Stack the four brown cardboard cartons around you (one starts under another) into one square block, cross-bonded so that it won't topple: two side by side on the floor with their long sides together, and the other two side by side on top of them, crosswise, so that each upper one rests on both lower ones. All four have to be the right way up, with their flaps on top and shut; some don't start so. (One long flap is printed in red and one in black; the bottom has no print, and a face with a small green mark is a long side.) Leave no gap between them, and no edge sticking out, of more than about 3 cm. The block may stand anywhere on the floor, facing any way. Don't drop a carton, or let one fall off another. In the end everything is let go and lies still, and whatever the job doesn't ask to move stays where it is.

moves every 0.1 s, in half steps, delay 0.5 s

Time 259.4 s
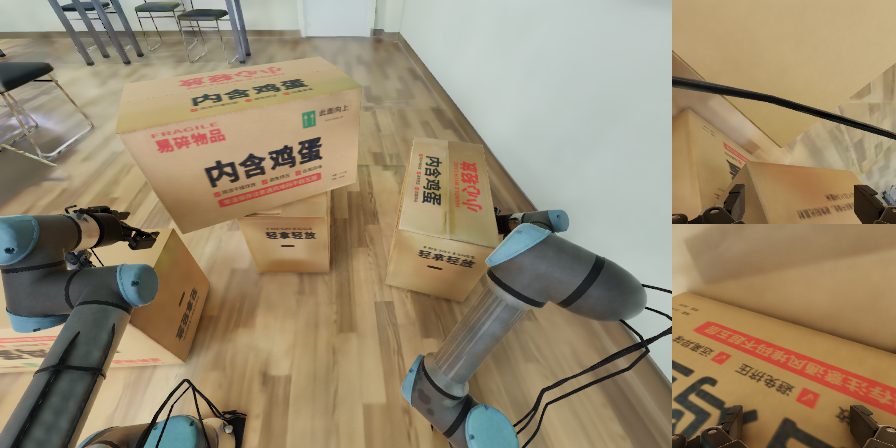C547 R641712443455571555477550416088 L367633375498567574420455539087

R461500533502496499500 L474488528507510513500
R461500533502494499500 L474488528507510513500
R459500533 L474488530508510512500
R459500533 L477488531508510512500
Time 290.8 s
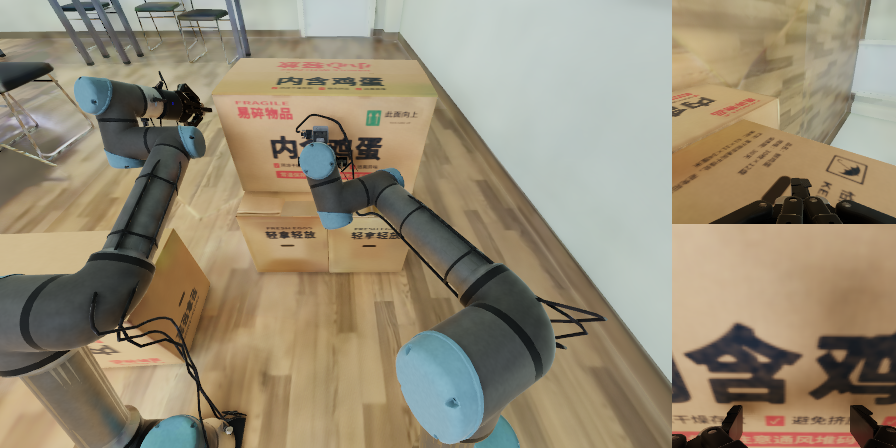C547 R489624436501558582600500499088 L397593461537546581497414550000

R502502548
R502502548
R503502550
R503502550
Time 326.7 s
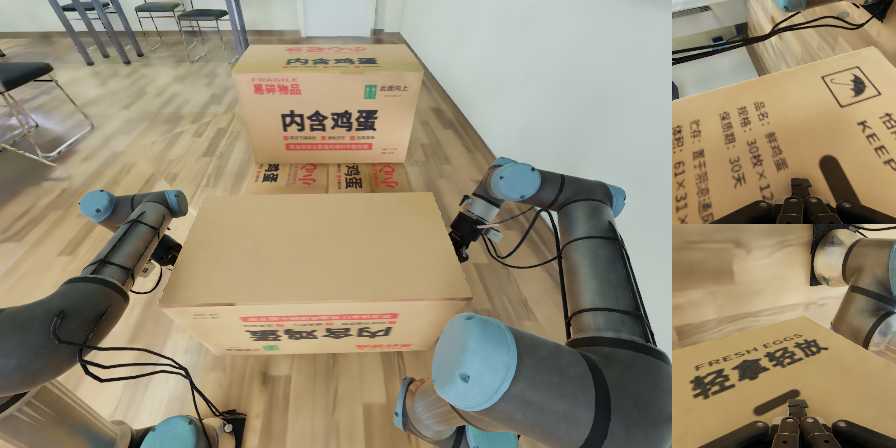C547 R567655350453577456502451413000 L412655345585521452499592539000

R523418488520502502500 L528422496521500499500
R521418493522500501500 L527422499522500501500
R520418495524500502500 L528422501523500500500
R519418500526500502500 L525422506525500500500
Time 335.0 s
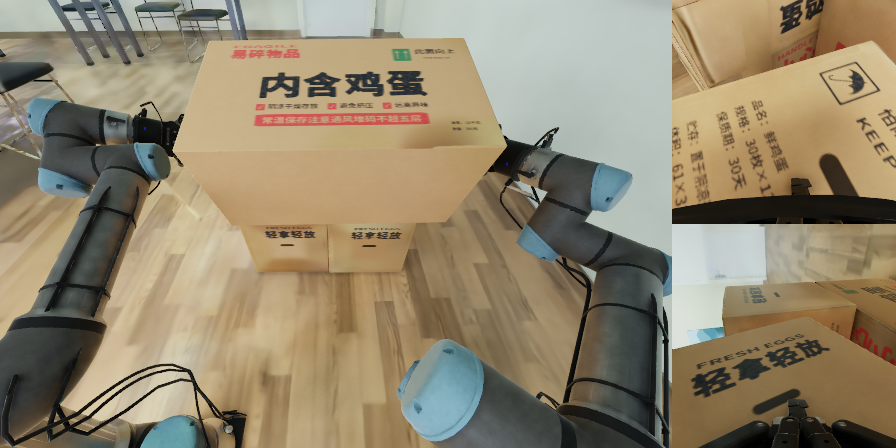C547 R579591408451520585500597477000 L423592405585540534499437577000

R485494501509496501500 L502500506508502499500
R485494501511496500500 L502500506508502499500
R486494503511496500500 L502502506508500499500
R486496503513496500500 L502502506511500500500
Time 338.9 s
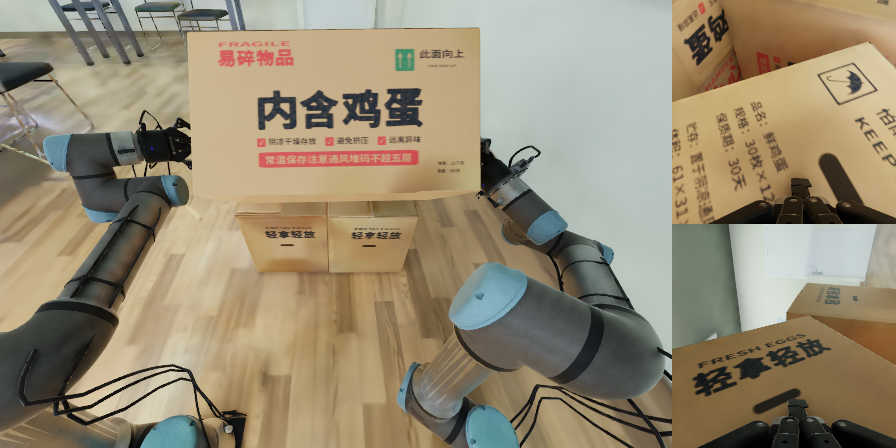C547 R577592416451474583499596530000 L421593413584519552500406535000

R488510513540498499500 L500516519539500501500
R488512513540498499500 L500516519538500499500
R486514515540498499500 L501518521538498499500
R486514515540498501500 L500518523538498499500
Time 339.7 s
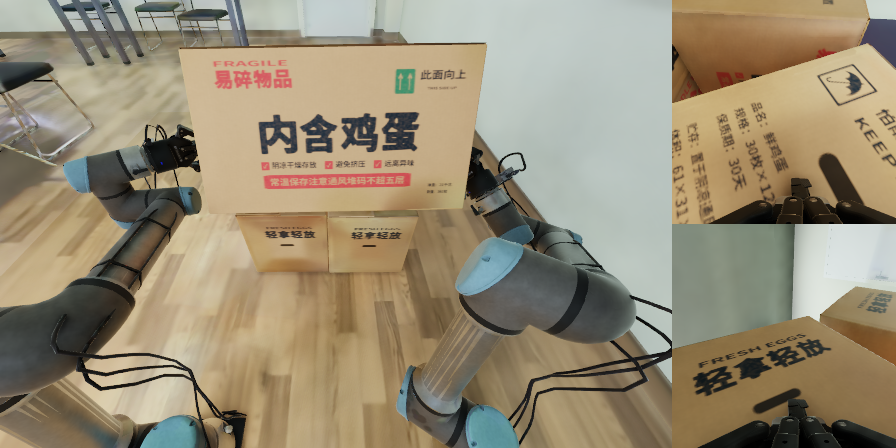C547 R576594419451449571499582558000 L420595417583502556500400504000

R486518520532498500500 L500520525530500500500
R486518520527498499500 L500520525525500500500
R486518520523498498500 L500520523521500499500
R486518520521498499500 L500520523519500500500
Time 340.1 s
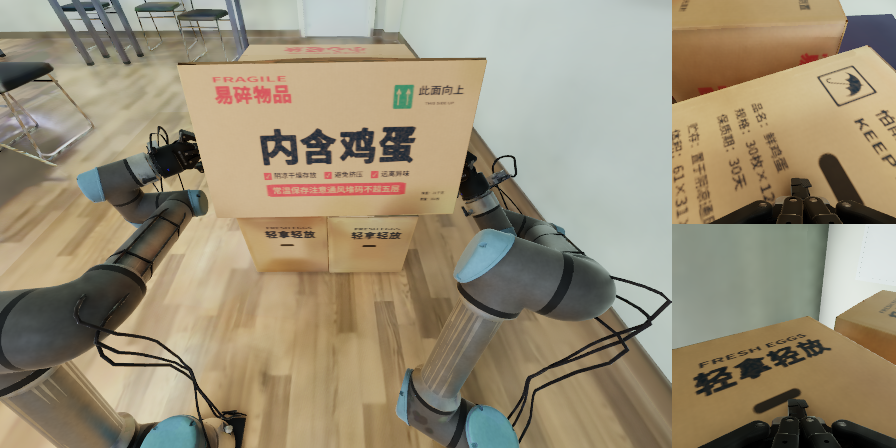C547 R575597422451438562499571570000 L419597420582493557500401488000

R486516520519500500500 L500520523519500500500
R486512513515500499500 L502516516515500499500
R486512513512500498500 L502514516511500500500
R485510512510498499500 L501514515508500499500
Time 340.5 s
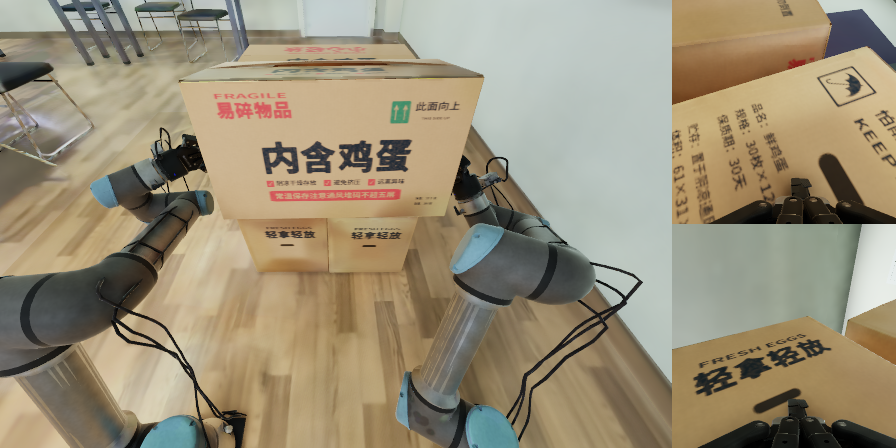C547 R575599425451431553499562579000 L419600423582486556501403476000

R485510512508498499500 L501512515506500500500
R485510512508498499500 L501514515506500500500
R485510512508498497500 L500512513506500500500
R487510511506498498500 L500512513
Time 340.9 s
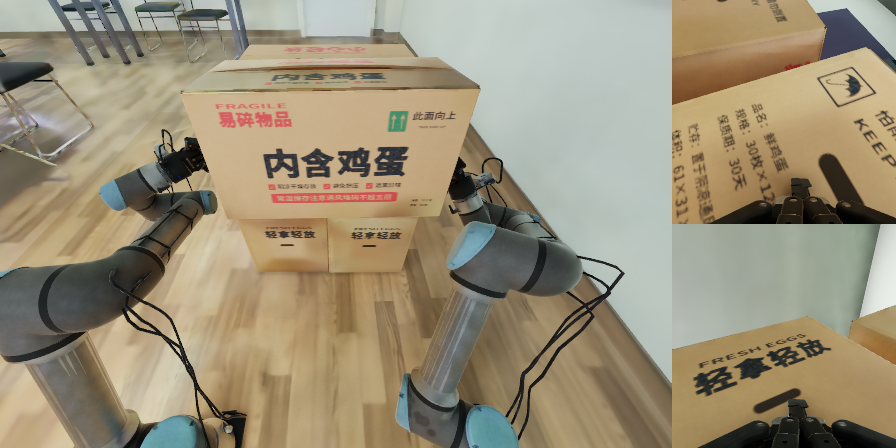C547 R574601427452427549499556583000 L418602426581482555500405469000

R486506507 L501510510
R486506507 L501510508
R487506505504498499500 L501508508503500501500
R487506505 L501508508
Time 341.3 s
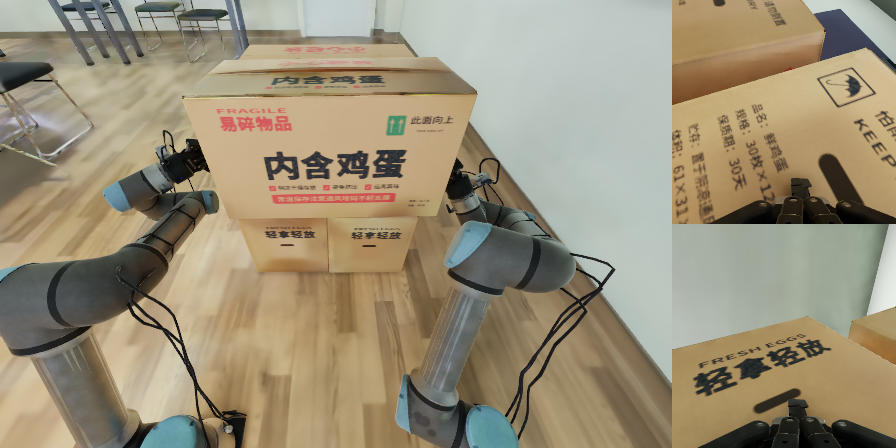C547 R574603429452426547499554584000 L418603428581481555501406466000

R487506505 L503508508503500501500
R487504505 L503508508
R487504505504500499500 L502508506
R487504505 L502508506502500499500
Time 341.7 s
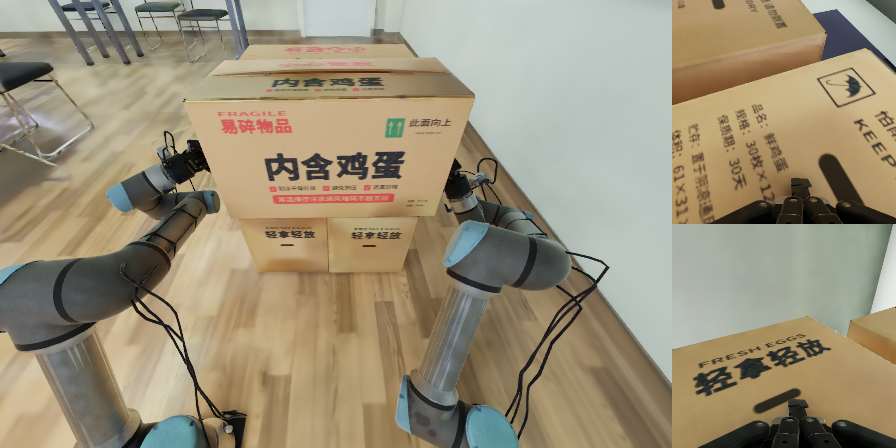C547 R573604430452425546499553585000 L417604429581480555501406465000

R487504505 L502508506
R486504503 L502508506
R486504503 L502508506
R486502503 L502506506
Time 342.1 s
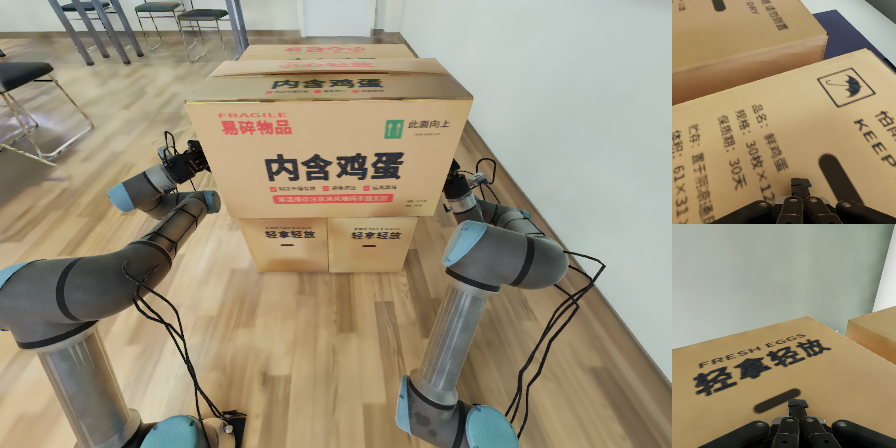C547 R573604431452425545499552585000 L417605430581480555501407464000

R486502503504498499500 L502506506502500499500
R486504503 L502506506
R487504505 L502508506
R486502503 L501506504
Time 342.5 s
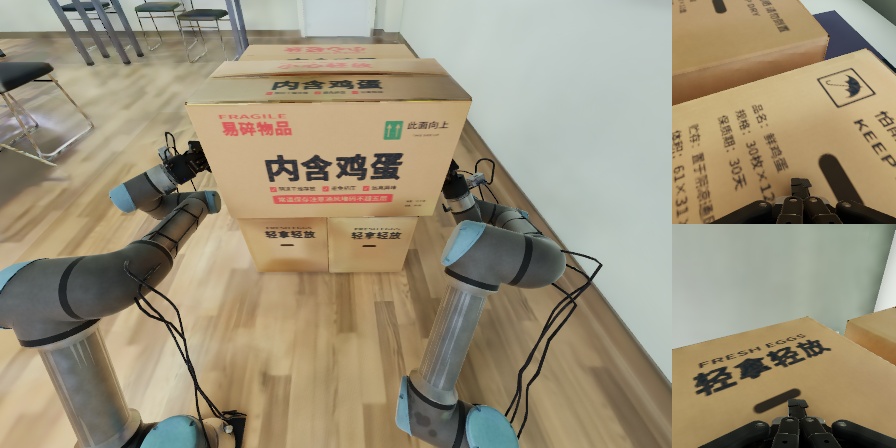C547 R573605432452425545499551586000 L417605431581479555501407464000

R487502500 L503506503
R487500500 L503504501
R489500498 L504504501
R489500498 L504502501
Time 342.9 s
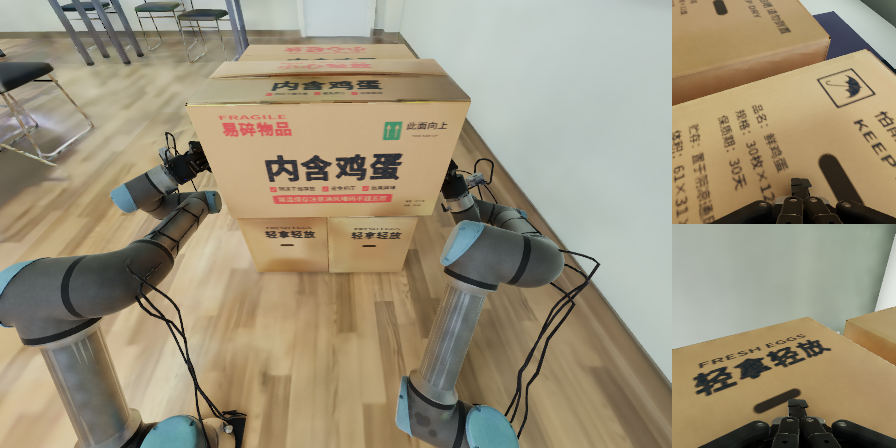C547 R573605433452424544499551586000 L417606431580478556501407463000

R489498498 L504502501
R489498498 L504502501
R489498498 L504502501
R489498498 L504502499
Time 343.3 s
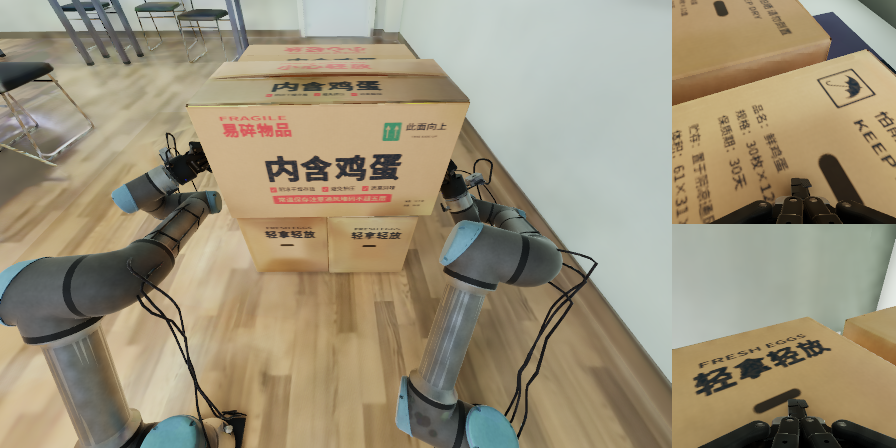C547 R573606433452424544499550586000 L416606432580478556501407463000

R487506507 L503510509
R486514515 L504518518
R488520525 L503524527
R487526530 L502530531
R487528534 L503532533
R487528536 L504532535
R487530536 L504532537
R487530536 L504532537
R488522527 L505526528
R489522523 L504526524
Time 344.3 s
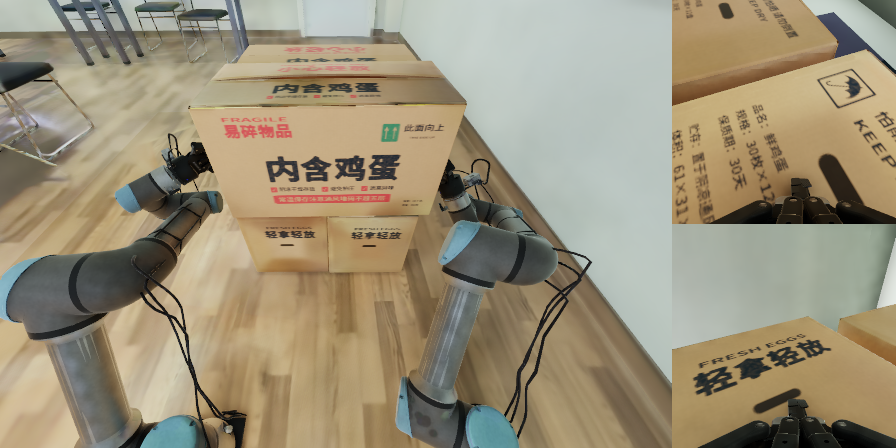C547 R572608437452424544499550586000 L416609435580478556501407463000

R490522518 L505528520
R489522517 L506528517
R490522514 L505526515
R489516510 L507520513
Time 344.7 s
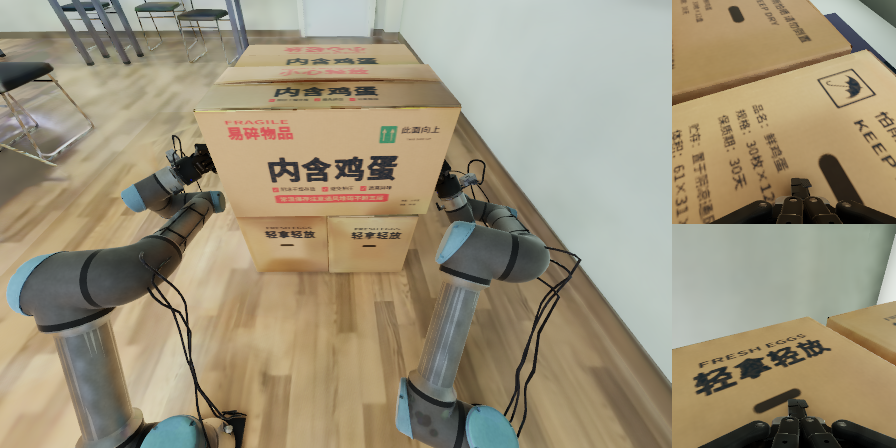C547 R572612441452424544499550586000 L416612439580478556501407463000

R489510506 L507514508
R501506502 L495510504
R513502500 L484506502
R540468482501498497540 L461470490500500500540
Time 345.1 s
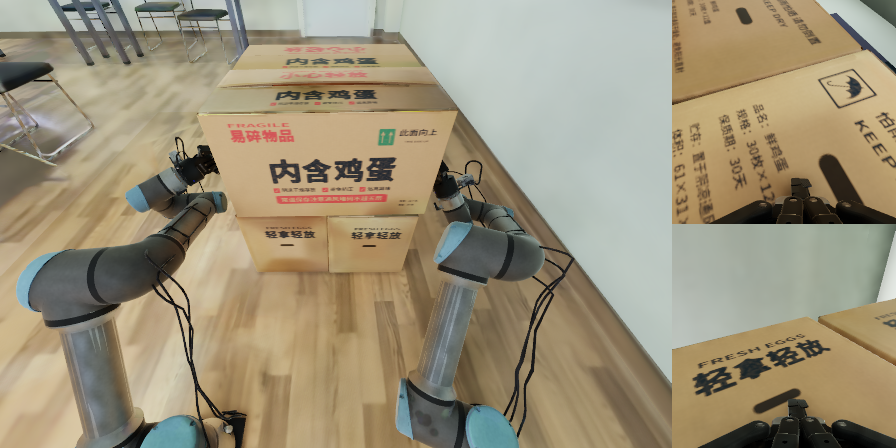C547 R572615444452424544499550586000 L416615441580478556501407463000

R566436464501498497540 L440436479500500500540
R587402446502498499540 L422402470500498500540
R597376432502500499540 L418376461500498500540
R599364425500500500540 L418358454500500500540
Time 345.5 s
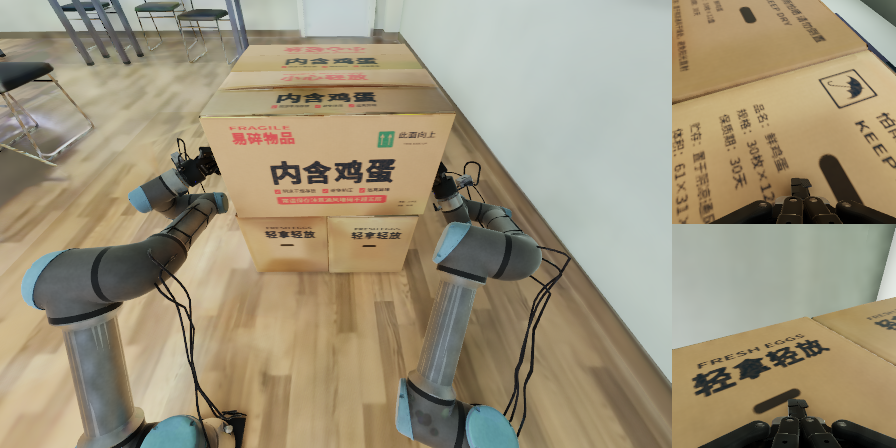C547 R572616444452424543499550586000 L416617442580478555501407463000

R574392440500500500540 L437388465500500500540
R574388438500500500540 L438384462500500500540
R550420455500500500540 L457418473500500500540
R533444467500500500540 L470442481500498500532
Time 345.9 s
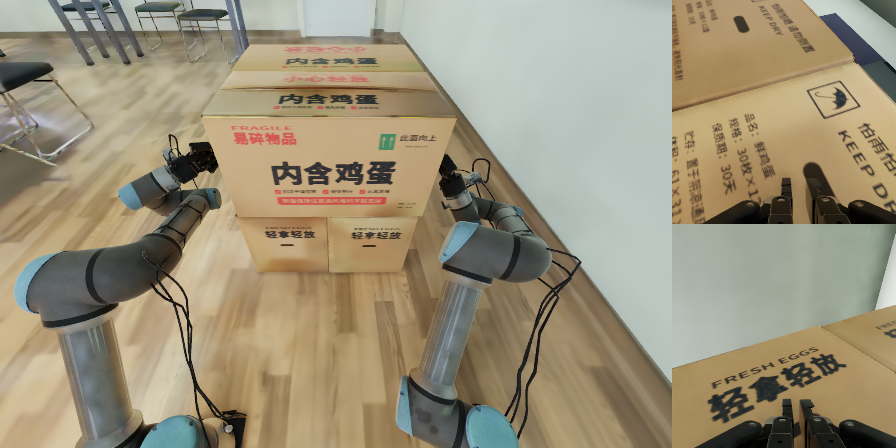C547 R580609440451424543498550587025 L409609440580478555501407463029

R519466481500500500530 L481466488500498500518
R509482488500500500515 L489482493500498500508
R504490494500500500508 L492490496500500500507
R501494496502500499505 L495494498
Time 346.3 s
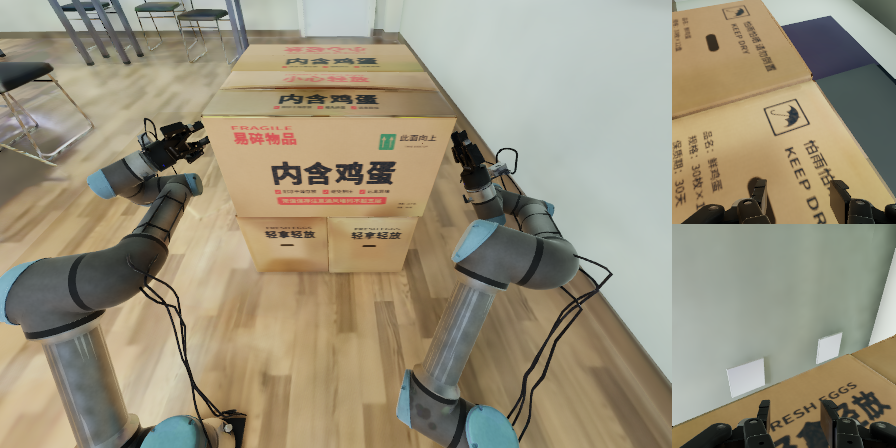C547 R590595433451424543498550587058 L401595436581478555500407463069

R499494498 L497498499
R499496498
hold
L499504503
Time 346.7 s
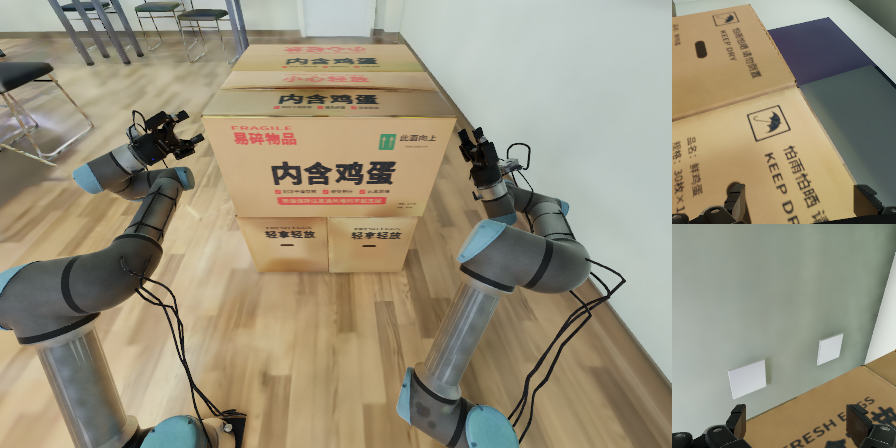C547 R592591431451424543498550586087 L399591434580478555501407463087

L501504502
L501504502
hold
hold
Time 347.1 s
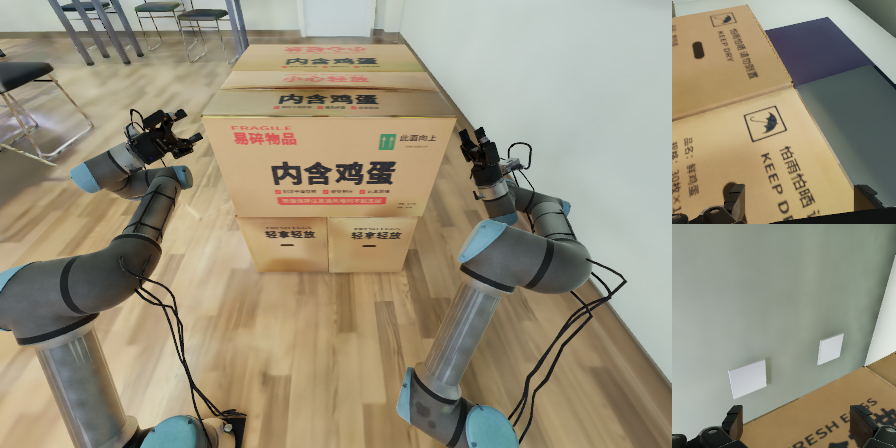C547 R592591431451424543498550587088 L399590434581478555501407463087

hold
hold
hold
hold
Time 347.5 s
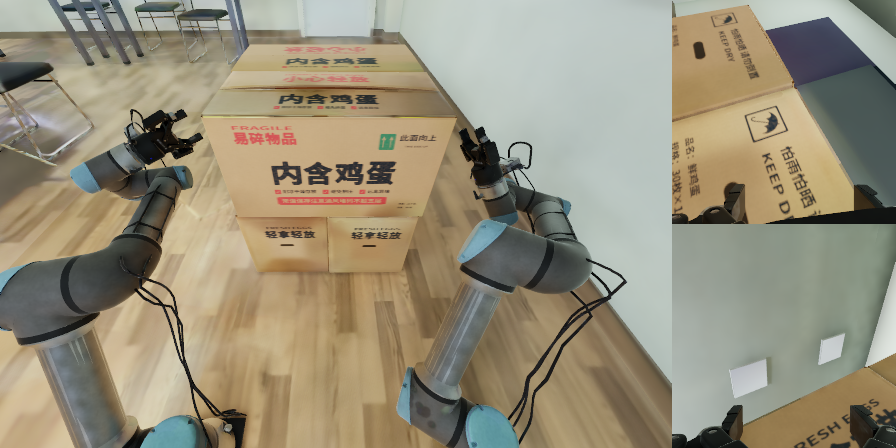C547 R592591430451424542498549587088 L399590434581478555501407463087

hold
hold
hold
hold
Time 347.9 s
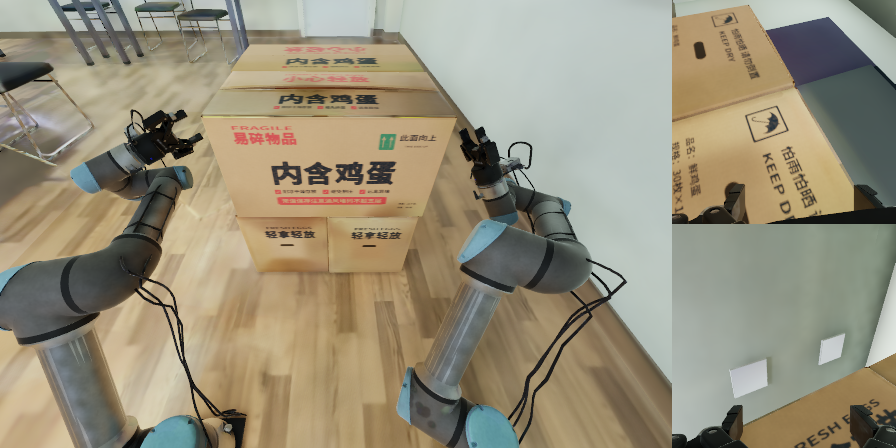C547 R592590430451424542498549587088 L399590434581478555501407463087

hold
hold
hold
hold
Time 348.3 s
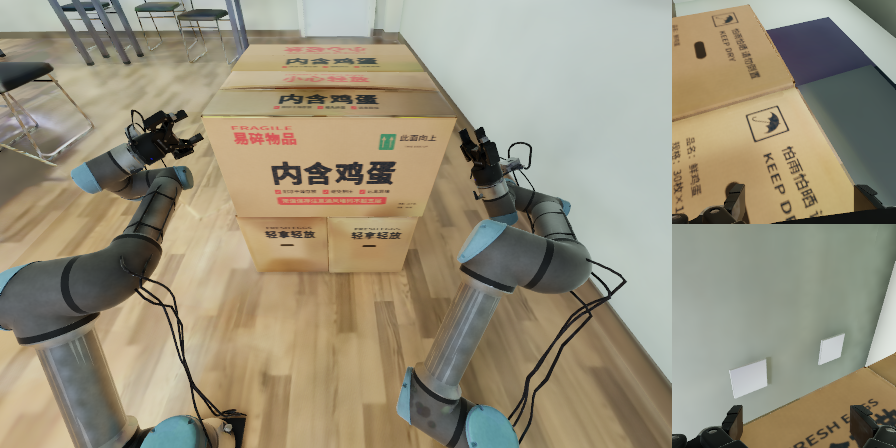C547 R592591430451424542498550587088 L399590434581478555501407463087

done
